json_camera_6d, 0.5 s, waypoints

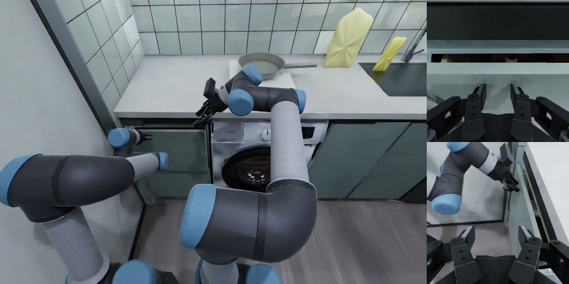R -63 -96 875, -68 44 58, 11 -73 68, 60. L -363 -25 1122, 4 -3 100, 100 1 -4, 35. Camera 1496, -2 -68 -73
{"right": {"position": [-0.063, -0.096, 0.875], "rotation": [-0.724, -0.525, -0.448, 0.107, -0.727, 0.679], "gripper": 0.060}, "left": {"position": [-0.363, -0.025, 1.122], "rotation": [0.008, -1.000, -0.029, 0.999, 0.009, -0.040], "gripper": 0.035}}

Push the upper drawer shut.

{"right": {"position": [-0.062, -0.097, 0.874], "rotation": [-0.723, -0.527, -0.447, 0.109, -0.726, 0.679], "gripper": 0.060}, "left": {"position": [-0.361, -0.035, 1.133], "rotation": [0.006, -0.998, -0.056, 0.999, 0.008, -0.040], "gripper": 0.035}}
